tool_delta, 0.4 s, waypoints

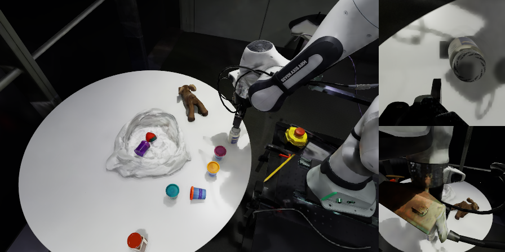R 200 714 563, 0 100 0, -39 0 -92, 68. Camera 860, 0 80 60, 100 0 0

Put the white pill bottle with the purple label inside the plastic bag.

R496499571500500500499
